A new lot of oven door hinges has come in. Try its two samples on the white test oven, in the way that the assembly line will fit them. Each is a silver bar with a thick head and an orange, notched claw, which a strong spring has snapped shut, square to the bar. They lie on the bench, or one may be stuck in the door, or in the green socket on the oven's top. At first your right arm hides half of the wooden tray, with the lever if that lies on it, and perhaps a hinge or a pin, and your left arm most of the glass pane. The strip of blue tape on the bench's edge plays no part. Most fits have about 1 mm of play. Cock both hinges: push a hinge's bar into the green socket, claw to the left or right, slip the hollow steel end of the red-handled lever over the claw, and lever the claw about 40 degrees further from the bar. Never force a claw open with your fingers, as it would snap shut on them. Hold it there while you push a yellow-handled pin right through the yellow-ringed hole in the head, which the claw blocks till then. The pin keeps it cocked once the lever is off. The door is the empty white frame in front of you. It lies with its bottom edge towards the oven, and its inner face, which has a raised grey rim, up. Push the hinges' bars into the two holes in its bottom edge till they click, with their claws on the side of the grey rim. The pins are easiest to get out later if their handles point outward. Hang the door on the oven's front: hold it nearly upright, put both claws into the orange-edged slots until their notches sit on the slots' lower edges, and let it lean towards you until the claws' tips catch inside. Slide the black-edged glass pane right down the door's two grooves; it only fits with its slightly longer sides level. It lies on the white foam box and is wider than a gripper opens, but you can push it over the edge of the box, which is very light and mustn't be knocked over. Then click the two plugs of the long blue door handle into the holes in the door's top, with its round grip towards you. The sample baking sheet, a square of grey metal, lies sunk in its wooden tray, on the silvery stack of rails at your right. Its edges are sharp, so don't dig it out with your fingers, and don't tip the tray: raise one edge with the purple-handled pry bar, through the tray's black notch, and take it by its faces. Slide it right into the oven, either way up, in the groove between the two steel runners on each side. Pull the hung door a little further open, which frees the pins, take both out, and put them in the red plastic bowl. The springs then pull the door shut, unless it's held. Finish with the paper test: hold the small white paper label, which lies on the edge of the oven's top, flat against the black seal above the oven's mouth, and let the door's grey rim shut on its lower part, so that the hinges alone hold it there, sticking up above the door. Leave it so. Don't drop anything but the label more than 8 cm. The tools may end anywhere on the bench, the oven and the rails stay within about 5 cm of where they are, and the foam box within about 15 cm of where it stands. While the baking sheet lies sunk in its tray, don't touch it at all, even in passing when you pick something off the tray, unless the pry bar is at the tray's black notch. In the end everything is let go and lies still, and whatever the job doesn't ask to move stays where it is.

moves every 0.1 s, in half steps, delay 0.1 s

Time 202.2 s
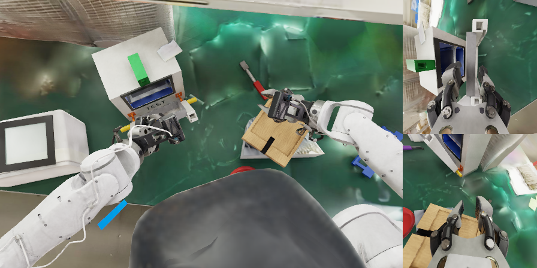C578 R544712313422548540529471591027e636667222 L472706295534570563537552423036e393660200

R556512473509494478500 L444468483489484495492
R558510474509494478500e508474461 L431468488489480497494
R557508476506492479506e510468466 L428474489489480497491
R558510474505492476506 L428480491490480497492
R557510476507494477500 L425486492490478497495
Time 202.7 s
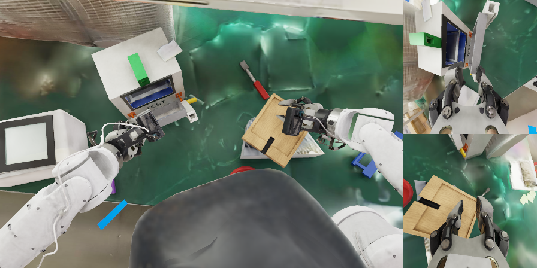C578 R558715306430561538515460590032e637661213 L456700290528575560551541425022e388653193

R557508476506492479500 L426492497491478495493
R559510478504492478500e511450478 L423498500491480495493
R560508480505494476500e515440484 L420502501489480495495
R560514474504490474507 L422504502489480495494
R561516472503490476507 L421506506491480495495
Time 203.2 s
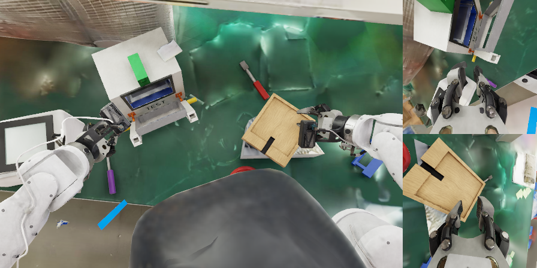C578 R572717301440571537501454589034e639653206 L440699290522579557565532431014e386649186

R561514477503492478505e505450483 L423508506490480497500e499500483
R563516477503492478500e507440492 L423508506490482497500e500502487
R564520473501490475500 L425510505491482495500
R566522474499490475500 L424510504489480495500
R566522476499490477500e501452496 L422508502489480495500
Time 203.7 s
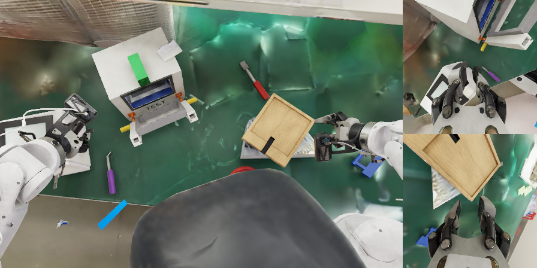C578 R589722295454582534481453586039e639642202 L419702291516584552578522441010e386647183

R566524476501492477500e502446501 L421504506489482497500
R565528471499490475500 L422502504489482497500
R562528473497490476500 L425498507490480497500
R561526477499492477500 L425498505489480497500
R559526478499492477500 L428498503489482497500
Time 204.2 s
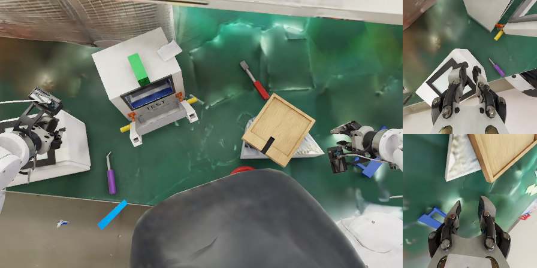C578 R605729289470590531464459584039e639633202 L400703291510589545587514453010e386646185

R555526477496490478500e500466513 L427498505489482497500
R553526478496490478500e502466520 L427498505489480497500
R553528478497490476500 L427498505489480497500
R548526479497490476500 L428502503490482497500
R543524482497490476500 L427504505490480497500
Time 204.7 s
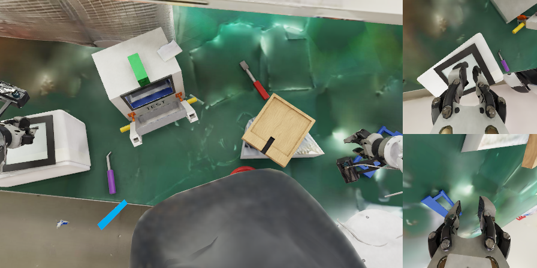C578 R618735284487595527449470581039e640628205 L381704291506593537594507467010e386647190

R541524483495492475500 L428506503490480497500
R539522482494492477500 L429510506491480495500
R536520484494492477500 L429514506491480495500
R538520484495492475500 L431514506490480497500
R531520486494492477500e503488532 L431514508490482497500
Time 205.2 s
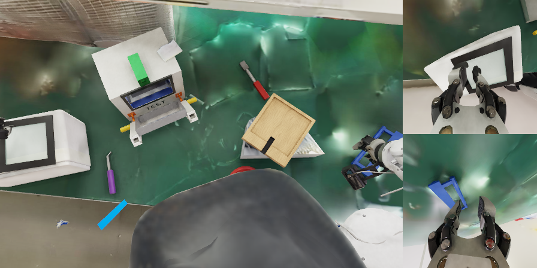C578 R629740281507597523438486577039e640626209 L363707292502596529599503484010e389647200

R529518488494492477500e504488535 L431516508490482497500
R531516488494490477500 L431516508490480497500
R517510493496494486500 L459508504494486498500e515480546
R524512489493494481500 L489500503e502482513
R537516488494492471500 L496498499
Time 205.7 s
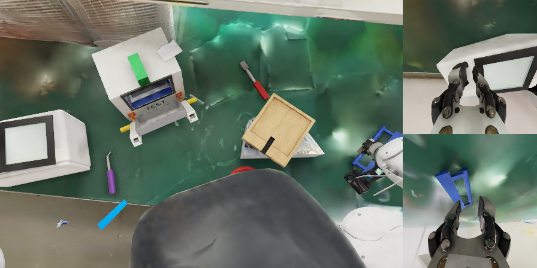C578 R635743279521596521433499574039e641625215 L351710293501597524600500496010e393645212

R524514490496494480500 L494498498
R517512491493494483500e501498540
R525510493492494479500e500498548
R523512492492494479500
R514508494495496488500
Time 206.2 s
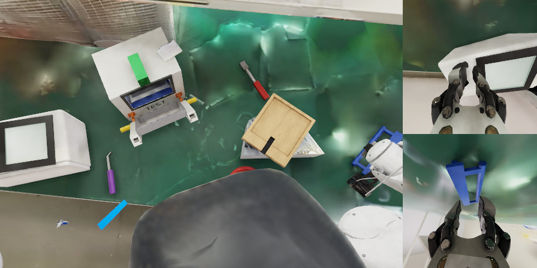C578 R642746277541590517430519569039e641627224 L350710293500597523600500496010e392644212

R510508495497496491500
R514506496497498489500
R512506495497498489500e497500530 Le495488496
R511504497497498491500e497498532 Le495486496
R510506495495496490500 L492500493
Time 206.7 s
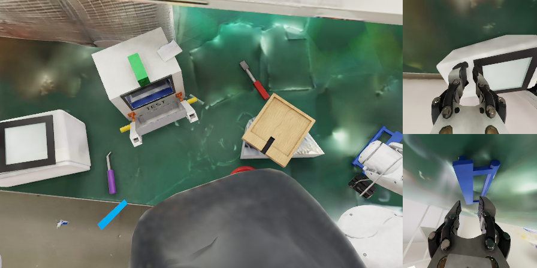C578 R645748276548587516431526568039e641628228 L351710294501597524600500496010e392643213

R512506495497496489500
R509506498498498493500
R506504495
hold
hold
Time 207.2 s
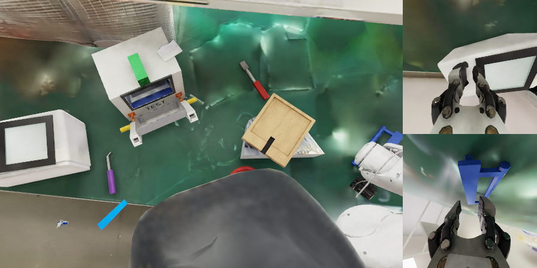C578 R647749276552584515431531566039e641630232 L351710293501597523600500496010e392643212

hold
hold
R508518502 L498514499
R517536507 L496528499502498499500
R520540508 L497530495
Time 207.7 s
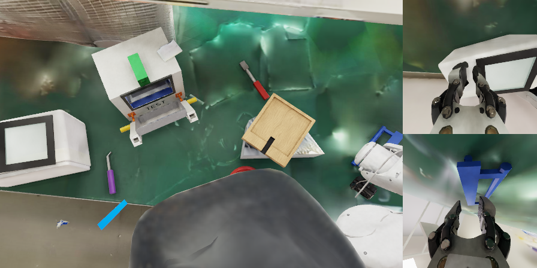C578 R648751276552584515431531566039e641630233 L350711293501597525600500497010e392643212

R524538505 L501524496
R514522502 L506514500
R506506500 L510510501
L511504499500502500508
Re497496511 L513504498500500500508
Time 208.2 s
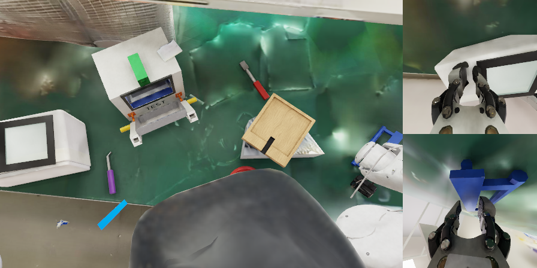C578 R651757277552584515431531566039e640634237 L351714293501597525600500497012e392644212

Re497496511 L515504498498500499515
L515504498498502499511
L517506499498502499516
L518506497498502499512
L520506498498502499517
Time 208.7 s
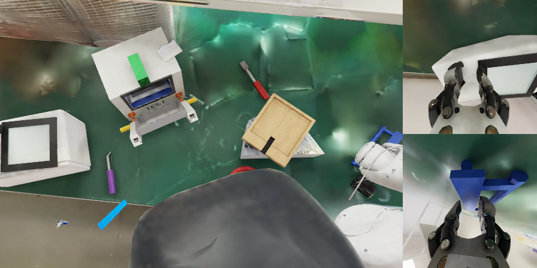C578 R652757277552584515431531566039e640633238 L353714293500597525600501498031e391644209

L517506499498502499511e494490492
L517506499499502498516e496490493
L515506498498502499511
L515506498500500500516
L515508498500500500511
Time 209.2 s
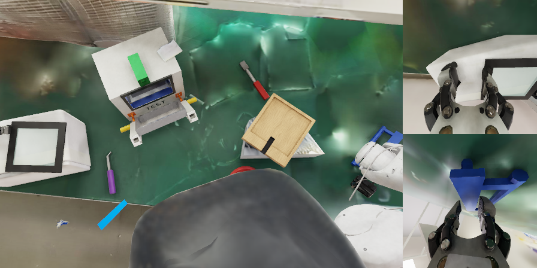C578 R652757277552584515431531566039e640633239 L356714293500597525600500498054e390643208

L516508496498502499516
L517508499498502499511
L517508499498502499516
L515508498498502499511
Re497498511 L515508498498500499516
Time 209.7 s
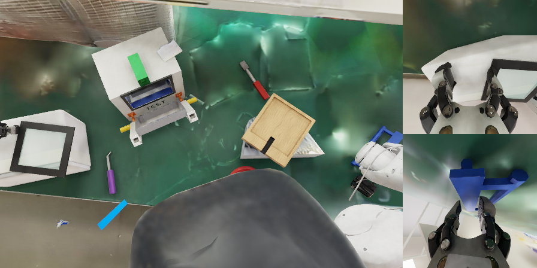C578 R652757277552584515431531566039e640633239 L359715293500597525600500497077e389643206

Re497496511 L516510496498500499511
L518510497498502499516
L516510496498502499511
R499500502500500500461 L511510497498502499507
R500500500498500499461 L505508497
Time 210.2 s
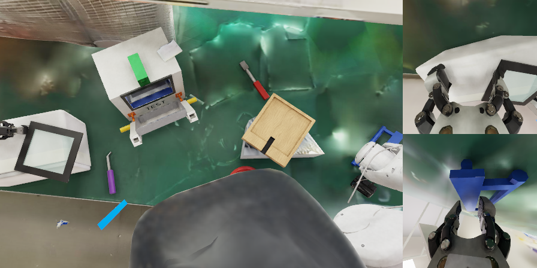C578 R651757277552584515431531566035e640633240 L362715293500597525600500497099e389644205

R500500500498500499469 L505506497
R500500500500500500469 L505506497
R500502500500500500469 L505506497
L503506497
L502506499
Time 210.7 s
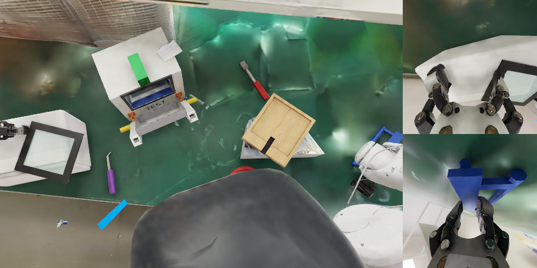C578 R652757277553584515431532565031e640632240 L362716293500597525600500497100e389644205

L502504499
L502504499
L502504499
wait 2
R496460499500502500490 L502478499500500500492
R495420496502504501490 L502454499500500500492
R486426498509518505490 L498442480509504511481
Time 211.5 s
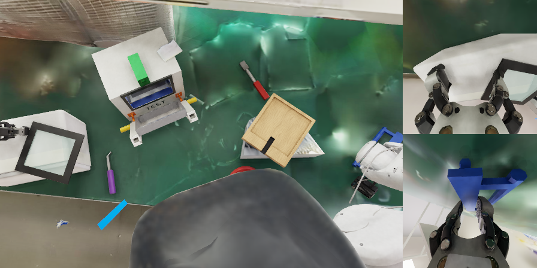C578 R651752276552584513432532566031e640630238 L363715292501597523600500496096e389643203

R475456494510530509490 L492442464518506522486
R466472494509534511490e498480491 L494454442520508529478
R468472495509534511490e497478497 L504462439519510533485
R482482499507518506490 L504476459511506520491
R482482499507520506490 L508478459509506519486
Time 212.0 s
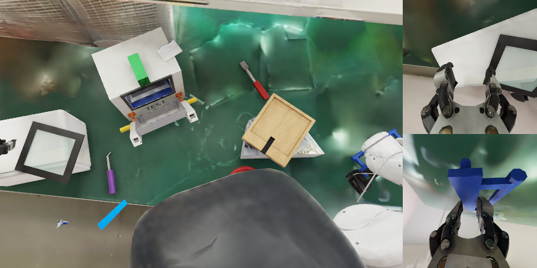C578 R644742274548588506450521584031e640622232 L363704280483592535597522491067e385636179

R473478492506532508490 L505470449514506529488
R463474497508536509490 L509474434514506536481
R462474501508536509490e496484501 L516480434514506538487
R460474502507534511490e494482505 L523488438512506535481
R463474497505534510490 L524494440511508534488
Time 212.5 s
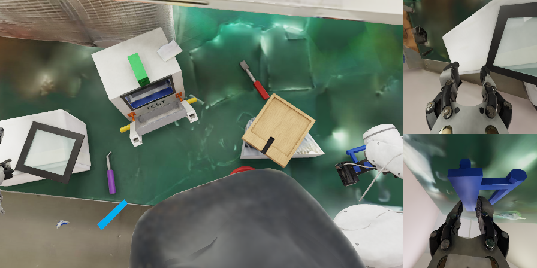C578 R635737272540592496478514596031e640621230 L366700266458578546585551491040e387631162

R459474498503536509490 L526506447511508534481
R456474501503536509490 L530514450511508534487
R452476506505534510490 L535530458511510534490
R453476505503534509490 L538540465509510534500
R450476506502536509490 L542556477509510532500
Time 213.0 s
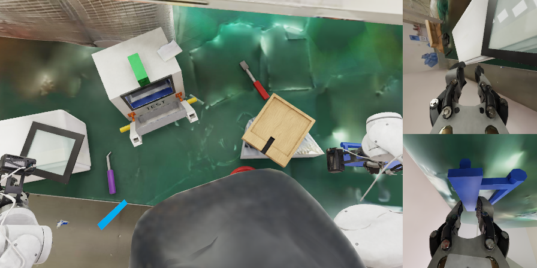C578 R624731270529595486510512599031e640620230 L372704255439555557562578492020e389630157

R448476507501536511490 L545562489510510530500
R445478509501534511490e498498512 L547564495507508531500
R447478509501536511490e498496512 L544556499509506534500
R448478505497536510490 L545540503509504534500
R448478507497534510490 L540528499506500535500
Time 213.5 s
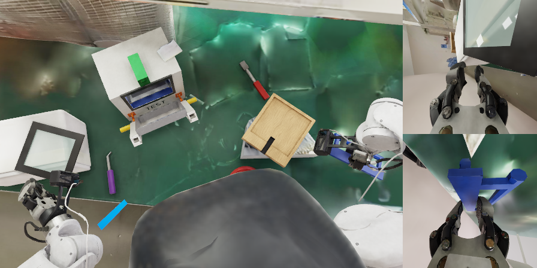C578 R610726270513596477542516589031e640621232 L383716253429529565534594496019e388647166

R443478510497534510490 L537510501506498535500e557634442
R445478509497536511490 L529502486505490539500e597652393
R443478510497536511490e497498511 L523494471506484543500e611644395
R443478510497534510490e496496513 L517490459505480547500e622626405
R441478507495534511490 L500504458500482527500e587572434
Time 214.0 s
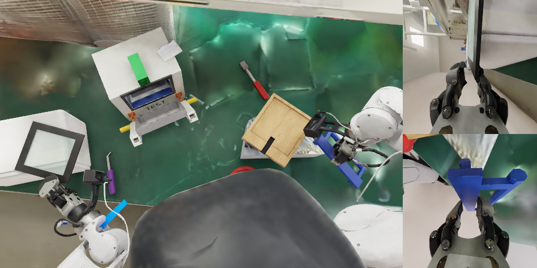C578 R596721271496596472565524572031e640622234 L393714256425504566507600502019e399670161

R440478505493534510490 L493508481498492506500
R441478509493534510490 L491494502
R436478510493534510490 L496494505e522512484
R436478512493536510490 L496494505e530516478
R434478510495536511490e497500510 L494496500
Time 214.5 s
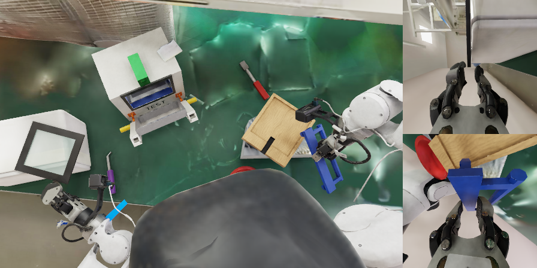C578 R580716272478592469582535545031e640625237 L394715252421499562500600501019e410679152

R436476510493534510490e497500510 L495496503
R438478506491534510490 L497496503e532514478
R431478508491534510490 Le542518471
R429476508489534509490 L498502493
R428474510491532510490
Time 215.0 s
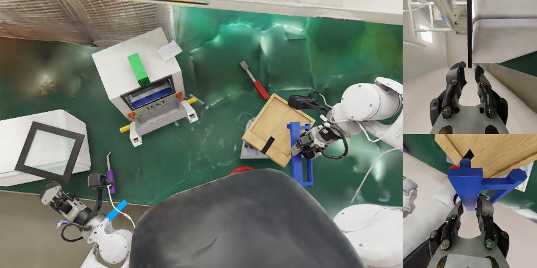C578 R562710275458586472589546509031e639628240 L393715252421499562500600502019e416681148

R429476512491532508490 Le532512483
R454484507494518505490 Le537514480
R454484507494518507490 L499504498
R440478511491528508490 L500500500
R453484505494518507490
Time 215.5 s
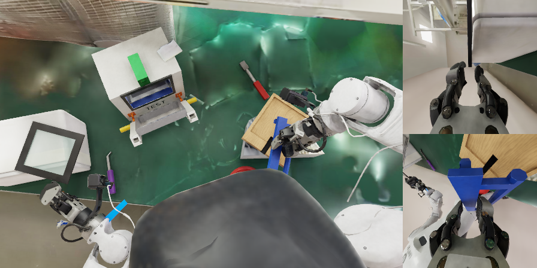C578 R549706277448582477586550485031e639632243 L393714252421499561500600502019e419683146

R455484505494516507490 Le527510487
R450484508492522506490 Le527510487
R448482505492518506490 L499502498
R470490502495508503490
R475490505497508503490
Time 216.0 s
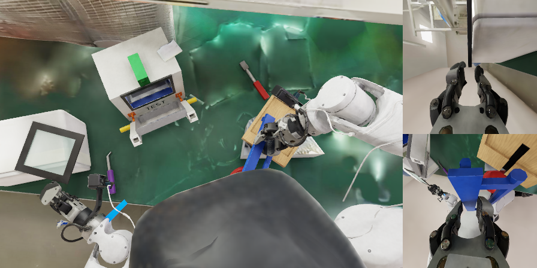C578 R537702278441578480579552468031e638637247 L393715252421499562500600502019e422684144

R475490507497510503490
R474490505497510503490
R478490504497508503490 Le514506494
R482490503499506504490 Le514506494
R485492502
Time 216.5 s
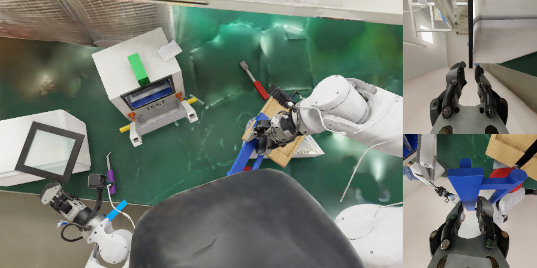C578 R532701279438576483575552459031e637639249 L393714252421499562500600502019e423684144

R485494502499504502490
R485494502498504501490
R487492502498504501490
R489492503
R495496503
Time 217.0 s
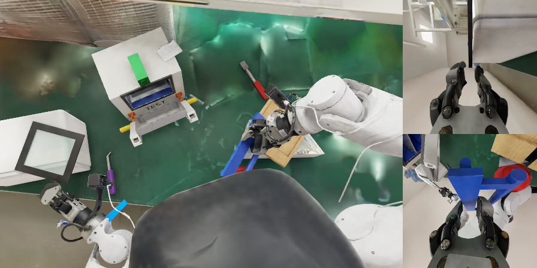C578 R529700280436575483573552455031e636641251 L393714252421499562500600502019e424684143

R498496501
hold
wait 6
L500500515
L498500527
L500498529
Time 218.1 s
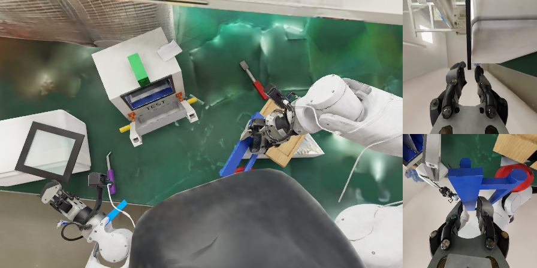C578 R528699280436575484573552455031e636641251 L393715253421499562499600501019e424685144

L499498525
L500500521
L501500517
L502500515
L500500513
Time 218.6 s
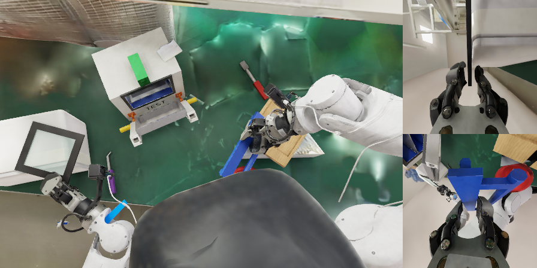C578 R528699280436575484573552455031e636641251 L393714258421498562499600502019e425688148

L500498515
L500500515
L502500509500500500481
L501500502500500500481
L501500502500500500492e491496503
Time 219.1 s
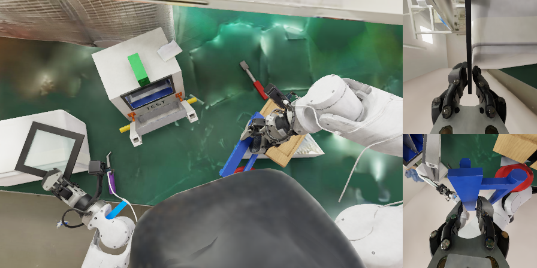C578 R528699280436575484573552455031e636641251 L393714261421499562499600502007e425689150

Le491496503
hold
hold
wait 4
L501468502504504495496
L505438506509508492496
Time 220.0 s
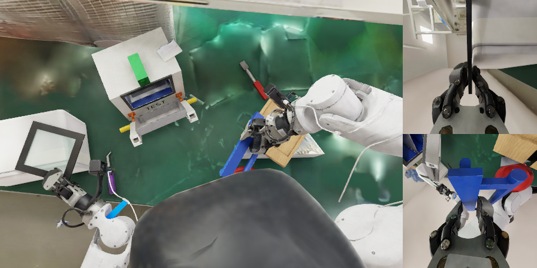C578 R528699280436575484573552455031e636641251 L393714261421499562500600501005e424688150

L507432511517514484496
L509452513520518477496
L509458513521520477496
L508458515521518477496
L508460515520518475496
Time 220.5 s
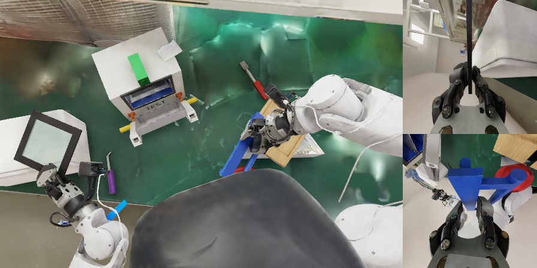C578 R528699280436575484573552455031e636641251 L396702265433504574523596516005e416680145

L510458516522518475496
L510456516521518477496
L512458516521518477496
L512456516521518477496
L512458516522518475496
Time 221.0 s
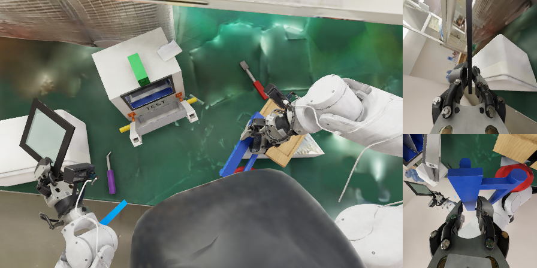C578 R528699280436575484573552455031e636641251 L399694269447504585549583526005e409671143

L512458516521518477496
L510458516521518477496
L510458516521518477496
L510458516523518478496e512496483
L509460513523518478496e520506481
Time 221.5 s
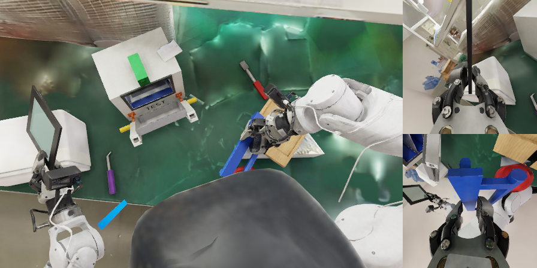C578 R528699280436575484573552455031e636641251 L403685274463498593571564530005e406665141

L505464510522518475496
L505464512520518475496
L505462512520516475496
L505462512522516475496
L507462512522516475496
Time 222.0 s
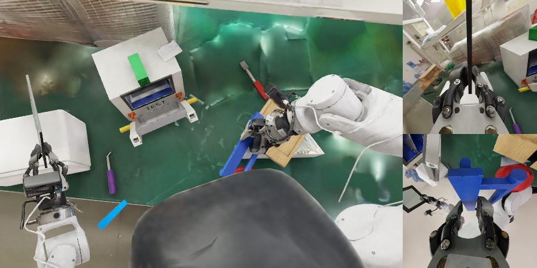C578 R528699280436575484573552455031e636641251 L405678277476489596587541526005e409667139

L506460514522516475496
L508458515522516475496
L506460514522516475496
L508460515522516475496
L508460515522518475496
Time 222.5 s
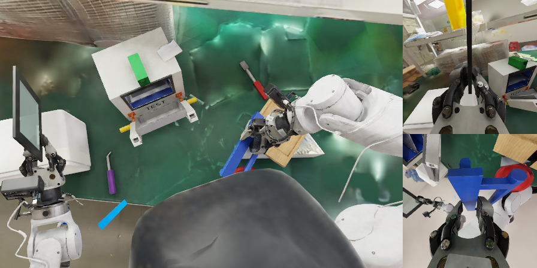C578 R528699280436575484573552455031e636641251 L408668281488474596598512516005e412673141

L512460516522518475496
L505474510515510486496
L501488502506502495496
L498496499
L500496500
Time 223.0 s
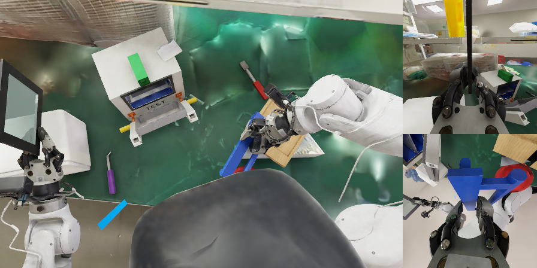C578 R528699280436575484573552455031e636641251 L410664283492466594600500508005e413676144

L500496500
L500496500
L500496500
L500496500
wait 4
L504502495493510489496
L509506490486518477496
L512508487483520474496
L512508487481520473496
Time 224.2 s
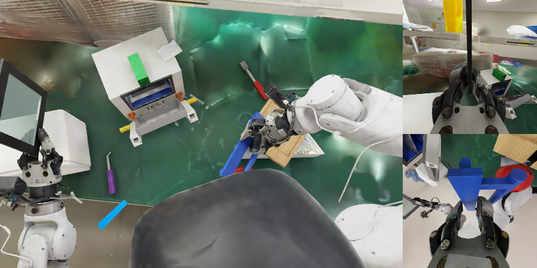C578 R528699280436575484573552455031e636641251 L411664281497474597599486499005e412673141

L512508489481520473496
L514506488481520473496
L516508488479518473496
L516506488479516473496
L517506491481516473496
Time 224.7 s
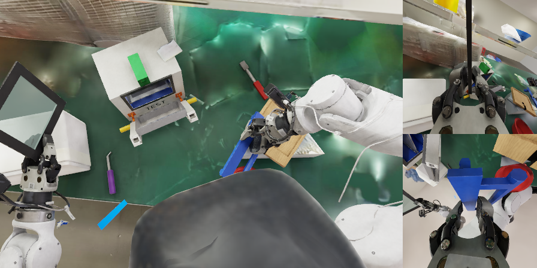C578 R528699280436575484573552455031e636641251 L414667279509492599590459489005e411666137

L517504491481516473496
L519506491479514473496
L521504492477512472496
L525504493478512470496
L527502494480512471496e495498503
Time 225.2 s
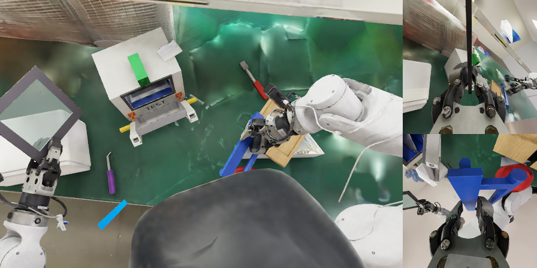C578 R528699280436575484573552455031e636641251 L419668277519506598576436489005e409663136

L526502495477510472496e494500507
L526498497477508472496
L530496498479510473496
L534496500478510470496
L532496503477508472496
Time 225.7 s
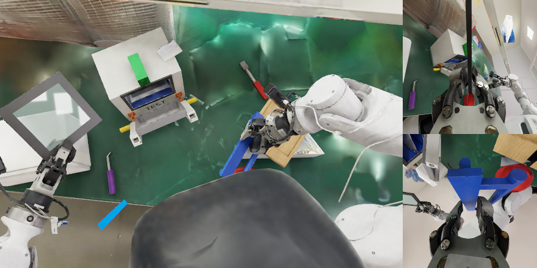C578 R528699280436575484573552455031e636641251 L426669276531520593555416499005e407662138

L536494505477508472496
L539494503477508472496
L541494504477508472496
L540496506475506472496
L539496508475506472496e476498537
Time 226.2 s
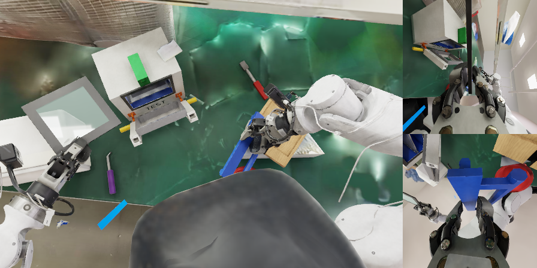C578 R528699280436575484573552455031e636641251 L435668276543530585531406517005e401659144

L539494508476506474496e478500539
L541492508477506472496
L544494507475506474496
L544498507473504473496
L546498506475504474496
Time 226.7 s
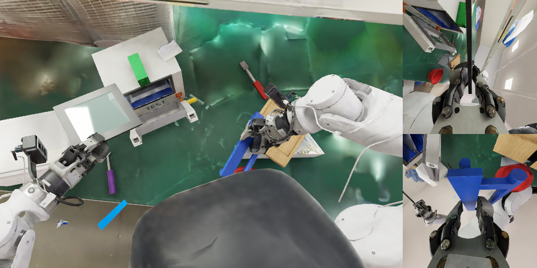C578 R528699280436575484573552455031e636641251 L447667278556536574505409541005e395659155

L549500504475504474496
L552504501475502474496
L555504498475500474496
L564508490473500473496e494504527
L567512485473500473496e493498523
